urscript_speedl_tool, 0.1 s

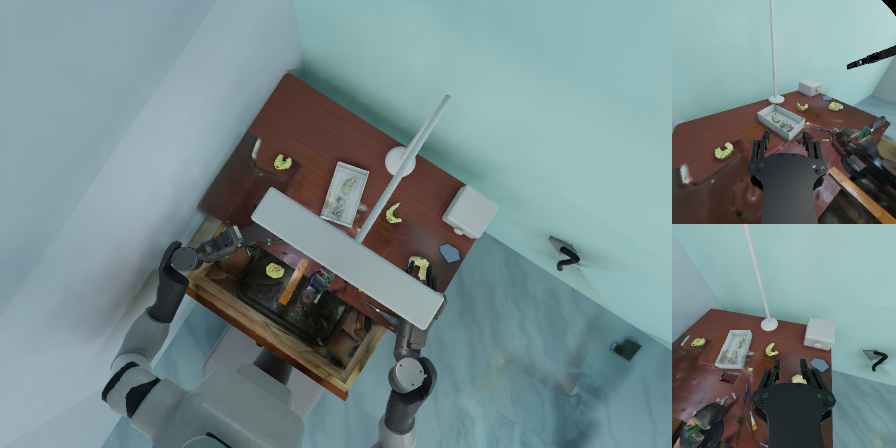R 205 991 -50, 24 48 84, 96 2 -29, 36. L -132 1067 68, 91 15 38, 38 1 -92, 63. Camera 1199, 0 100 6, 100 0 0

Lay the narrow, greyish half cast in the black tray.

speedl(in_tool([0.023, -0.092, 0.061, 0.00, -0.16, 0.03]), a=5) # right
rq_move(131) # right
speedl(in_tool([-0.065, 0.072, -0.035, -0.14, -0.02, 0.02]), a=5) # left
rq_move(37) # left
